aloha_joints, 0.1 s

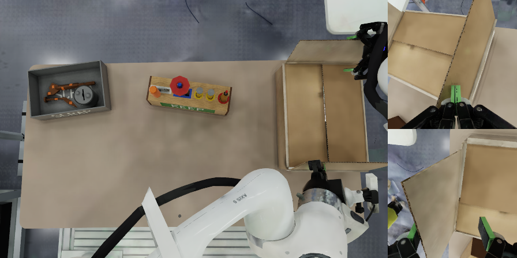R joints -14 25 9 -83 13 123 77, 755 -445 183, 29 21 -93, -95 -1 -30, 85. L joints -47 34 -22 -76 38 141 -8, 420 -339 206, 45 -42 -78, -88 -36 -31, 0. Camera 445 -2 904, 11 1 -99, 1 -100 -1
[-0.820, 0.597, -0.380, -1.318, 0.670, 2.455, -0.143, 0.00, -0.250, 0.437, 0.161, -1.442, 0.231, 2.138, 1.339, 0.97]

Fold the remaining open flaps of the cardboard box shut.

[-0.799, 0.666, -0.384, -1.244, 0.657, 2.458, -0.089, 0.00, -0.264, 0.334, 0.157, -1.550, 0.249, 2.118, 1.318, 0.77]
